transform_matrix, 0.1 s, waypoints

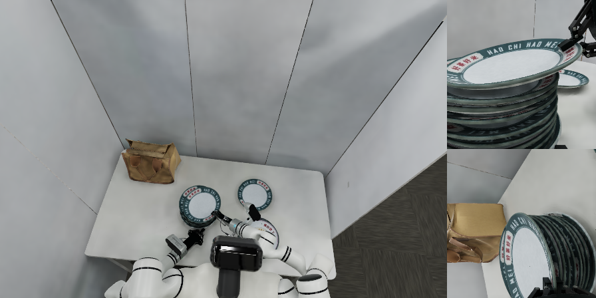R 338 83 152, 48 66 -57, -29 -50 -82, 8. L 291 137 36, 76 -55 -35, -59 -81 0, 0. Camera -94 24 1387, 54 3 -84, 8 -100 2
right matrix: 0.828 -0.285 0.483 0.338 -0.558 -0.502 0.661 0.083 0.054 -0.817 -0.575 0.152; gripper: 0.008
left matrix: 0.283 -0.586 0.759 0.291 -0.204 -0.810 -0.549 0.137 0.937 0.000 -0.349 0.036; gripper: 0.000

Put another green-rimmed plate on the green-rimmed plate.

right matrix: 0.831 -0.276 0.484 0.338 -0.554 -0.496 0.669 0.085 0.056 -0.823 -0.565 0.155; gripper: 0.000
left matrix: 0.278 -0.592 0.757 0.291 -0.199 -0.806 -0.558 0.137 0.940 0.004 -0.342 0.035; gripper: 0.001
